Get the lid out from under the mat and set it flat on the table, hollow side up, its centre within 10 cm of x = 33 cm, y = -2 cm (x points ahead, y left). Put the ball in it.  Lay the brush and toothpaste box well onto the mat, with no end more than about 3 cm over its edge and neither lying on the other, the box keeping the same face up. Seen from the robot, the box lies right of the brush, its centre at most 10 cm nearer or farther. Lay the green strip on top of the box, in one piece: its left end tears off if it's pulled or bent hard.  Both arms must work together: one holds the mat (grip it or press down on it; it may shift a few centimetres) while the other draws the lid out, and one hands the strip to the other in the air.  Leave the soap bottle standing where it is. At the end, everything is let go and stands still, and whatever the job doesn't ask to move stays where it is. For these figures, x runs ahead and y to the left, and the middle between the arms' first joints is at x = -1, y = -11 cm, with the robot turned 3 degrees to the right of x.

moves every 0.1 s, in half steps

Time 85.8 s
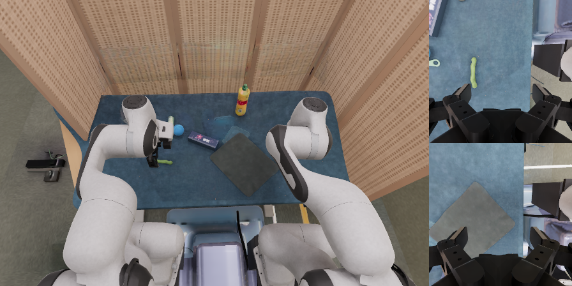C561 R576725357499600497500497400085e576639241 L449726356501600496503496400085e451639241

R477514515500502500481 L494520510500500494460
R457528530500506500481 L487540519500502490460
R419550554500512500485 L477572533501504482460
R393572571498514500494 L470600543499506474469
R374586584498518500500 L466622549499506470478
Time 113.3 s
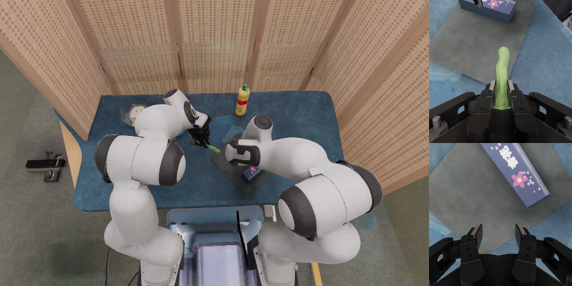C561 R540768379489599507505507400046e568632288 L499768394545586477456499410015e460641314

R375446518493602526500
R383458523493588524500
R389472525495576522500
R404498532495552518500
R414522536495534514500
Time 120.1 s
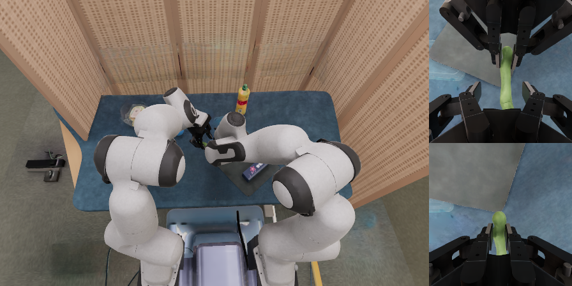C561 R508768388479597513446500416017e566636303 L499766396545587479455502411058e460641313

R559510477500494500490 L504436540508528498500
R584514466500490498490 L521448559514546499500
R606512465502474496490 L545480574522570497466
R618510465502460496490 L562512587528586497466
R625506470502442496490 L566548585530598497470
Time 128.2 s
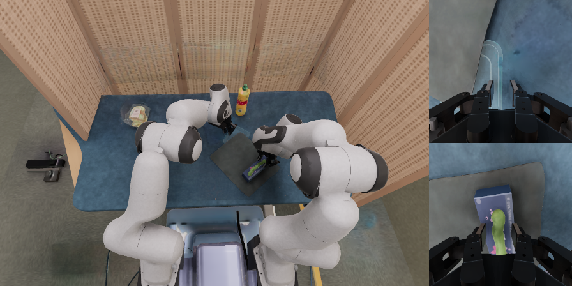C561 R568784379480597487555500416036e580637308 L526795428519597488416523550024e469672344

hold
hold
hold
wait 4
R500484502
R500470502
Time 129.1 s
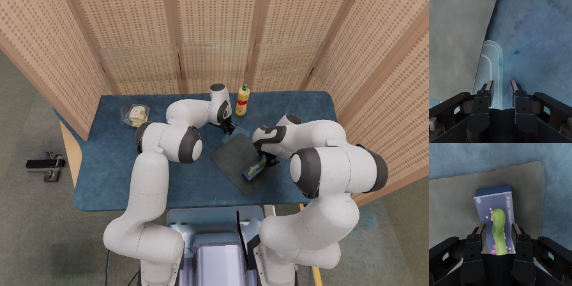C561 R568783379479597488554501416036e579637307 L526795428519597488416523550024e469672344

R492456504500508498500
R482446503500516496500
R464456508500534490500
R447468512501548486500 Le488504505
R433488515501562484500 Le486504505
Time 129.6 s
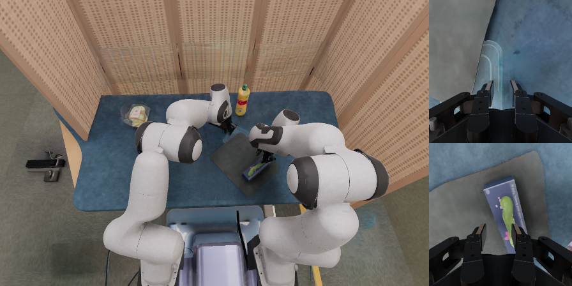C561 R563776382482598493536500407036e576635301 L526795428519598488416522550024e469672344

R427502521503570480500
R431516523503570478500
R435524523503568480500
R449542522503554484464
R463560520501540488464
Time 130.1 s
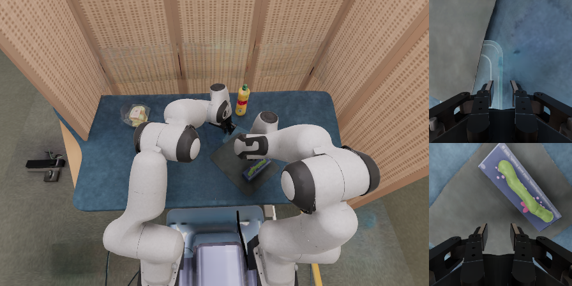C561 R550777385493600501494501400028e572635302 L526795428519597488416523550024e468672345

R481580517500524494468
R493594516498512498477 Le488504505
R501594516498504500486 Le486504505
R501590516498502500495
R499576518
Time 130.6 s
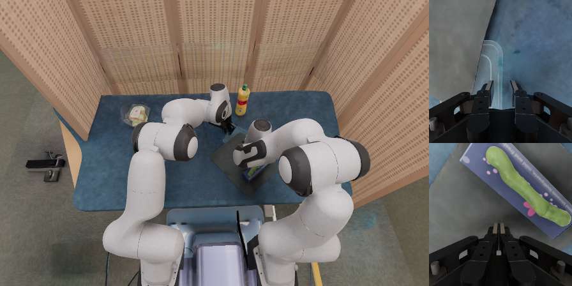C561 R549789384495600502485501401001e573639313 L526795428520597488416523550024e466673345

R495562520
R493546522
R493536522
R495526520
R495524520
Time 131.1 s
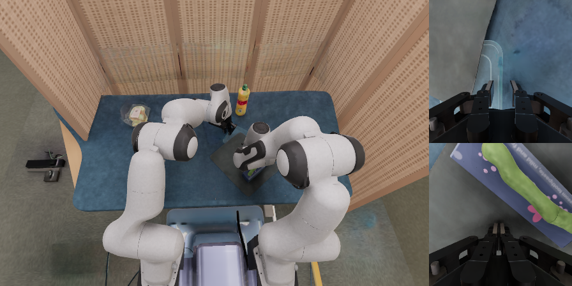C561 R549794384495600501485501401001e573642318 L526795428519597488416523550024e466673345

R495524520 L500500500500502500476
R495522520 L500500500500502500476
R495524518 L498500500500502500479
R497524518 L492502502500500502488
R497522516 L494502500500500502489
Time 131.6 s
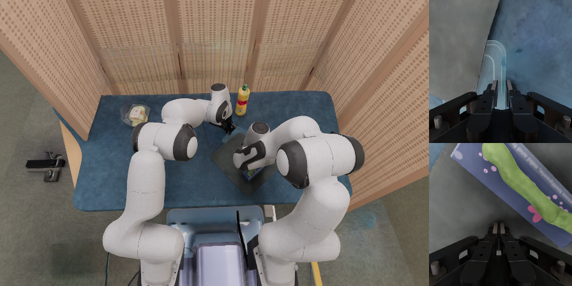C561 R549794385495600502485501401001e573642318 L526795428520597488417523550011e466673345

R497522516 L494502500500500502489
R497522516 L494502500500500502489
R497522516 L494502500
R497522516 L494502500
R497522516 L494502500
R497522516 L494502500
R497522516 L486500509507500514490
R497522516 L477498517515500527490
R497522514 L461496532522500539490
R500522510 L448496544528500545490
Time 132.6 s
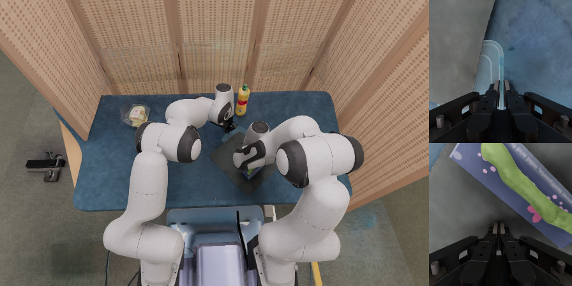C561 R548794386495600503486502401001e573642319 L524794431508600494415510552006e469672344

R502522506 L435496555524500537494
R504524500 L425496565519498529495
R506522496 L417494570511496517495
R508522492 L413490572508498510495
R508522492 L423478555504498506496
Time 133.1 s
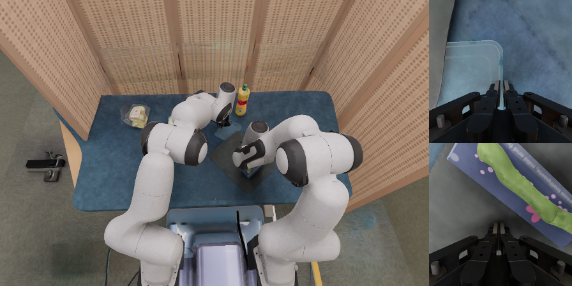C561 R547794388495600504486503401001e573643319 L515794439494600503414493551005e473673343

R508522492 L434466537
R508522492 L442454497
R508522492 L448446462
R508520492 L448444414498506500496
R508520492 L448444374498506498496
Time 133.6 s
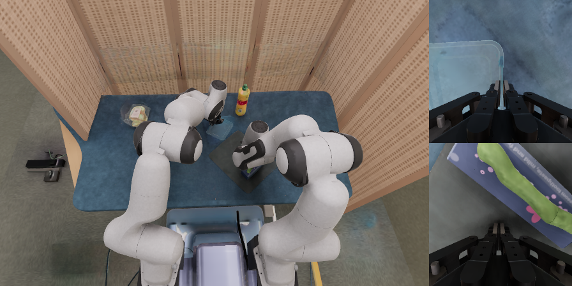C561 R547794388495600503486503401001e573643320 L502792440491600504414490550005e469669342

R508520492 L445448345498506498496
R508520492 L440452329
R508520492 L436458323
R508520492 L436462321
R508520492 L436468321
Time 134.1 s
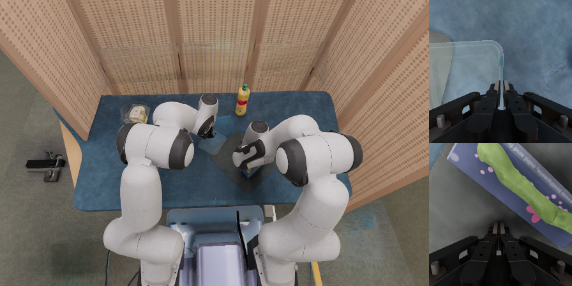C561 R547794388495600503486503401001e573643320 L492790415491600503415491551005e464653329

R508520492 L438472323
R508520492 L440474325
R508520492 L442476327
R508520492 L441478331
R508520492 L441480335
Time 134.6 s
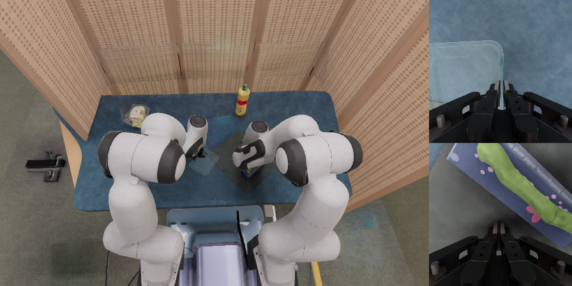C561 R547794388495600503486503401001e573643320 L482791389492600502416492553005e460642317

R508520492 L448488354504496498496
R508520492 L456494372504496498496
R508520492 L468502408504496498496
R508520492 L479508439504496498496
R508520492 L488504465504496498496
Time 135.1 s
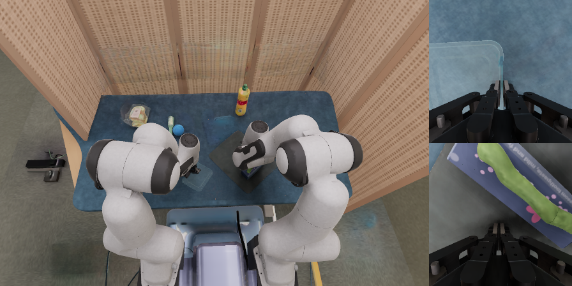C561 R547794388495600503486503401001e573643320 L475793369492600503416492553005e458638308

R508520492 L493500480
R508520492 L495500480
R508520492 L495500482
R508520492 L495500482
R508520492 L495500482
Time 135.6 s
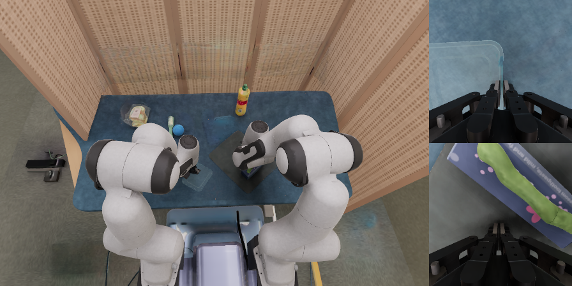C561 R547794388495600503486503401001e573643320 L475794369492600504416491553005e457638308

R508520492 L495500482
R508520492 L495500482
R508520492 L497500482
R508520492 L497500482
R508520492 L497500482
R508520492 L497500482500498500514
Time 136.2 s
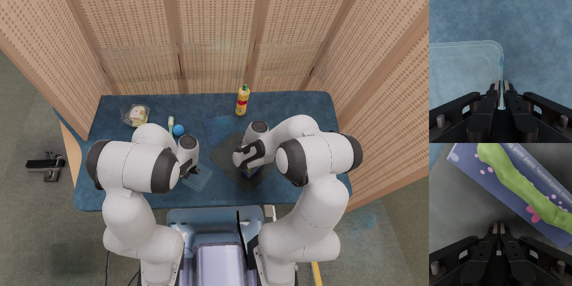C561 R547794388495600503486503401001e573643320 L475794369493600505415491553005e457638308

R508520492 L497500482500498500514
R508520492 L497500482500498500512
R508520492 L501498486
R508520492 L503496488
R508520492 L501496488
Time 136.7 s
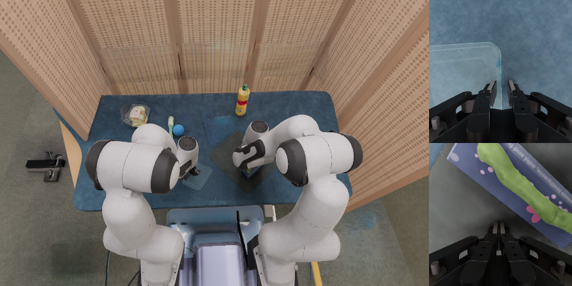C561 R547794388495600503486503401001e573643320 L474794368493600505415491552018e457638308

R508520492 L500496490
R508520492 L500496492
R508520492 L500496496
R508520492
R508520492 L500498504
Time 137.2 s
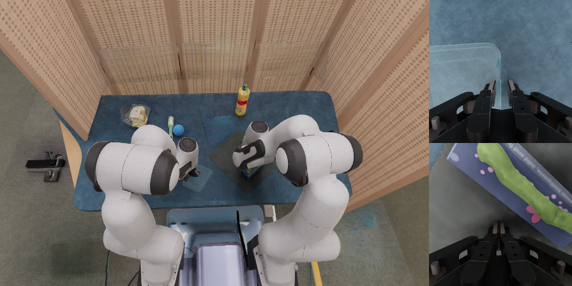C561 R547794388495600503486503401001e573643319 L474794366492600504415491552018e457637307

R508500492 L500478510500496500500
R508478492 L497460516500494500500
R508442490 L490438544500476498540
R508408490 L479422569498464498540
R511378488 L467418613498442496540
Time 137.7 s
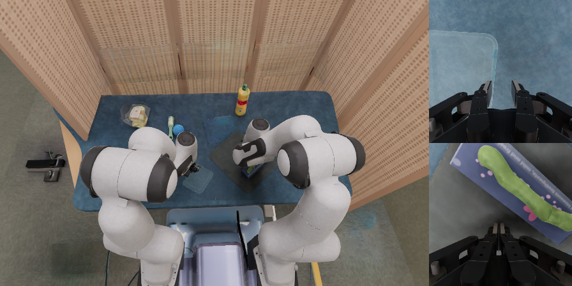C561 R548792388494600502485501401001e574642318 L474789369493600504409492541029e457636303

R515360485 L460422644498424496540
R532372465500496500540 L456438668498410494540
R549390444500494500540 L456456678496400492540
R572420419500494500540 L458482686496396492531
R588440402498496498540 L459502690494396490523
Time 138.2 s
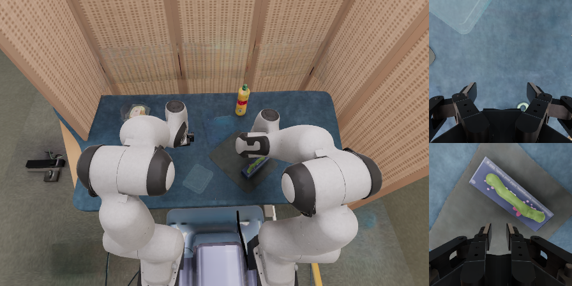C561 R553773386494600501485501401022e572634299 L464774396495600504401496486070e454636305

R597452392498496498540 L464518681492404490515
R599456390500496500540 L468526671492410490507
R591458398502496500540 L480528635492432492500
R582458406502496500537 L489524606494450494500
R560464423502496500529 L501518566494472494500
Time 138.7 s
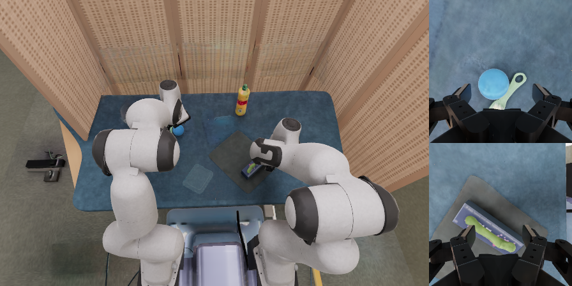C561 R571769371495600500485499401065e572631282 L457775422498600502422500438085e455646323

R541468438502496502520 L506512540494484496500
R518476457502496502512 L507506524494492496500
R505480468 L507504516494496496500
R499484476 L507502514496498496500
R499488478 L507504512496498496500
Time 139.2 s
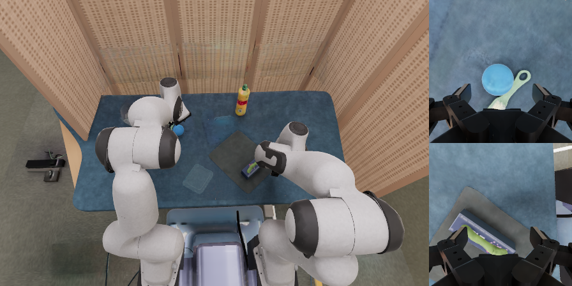C561 R576766366496600501485500401085e571631274 L457776426499600501426500433085e455648326

R499488480 L505504512
R499488480 L504504508
R499488484 L502504506
R501490488
R500494494
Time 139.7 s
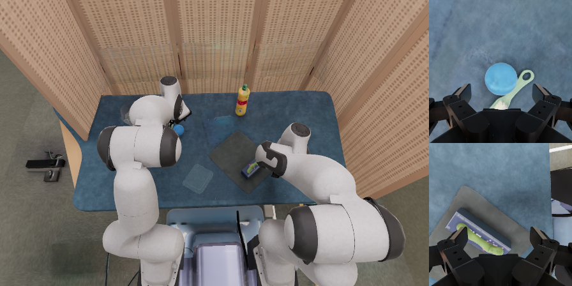C561 R576765364494600501486500401085e570631271 L457777427499600500427499432085e455650328

hold
L500498498
L500498498
R498504502 L500498498
R500504502 L500498498
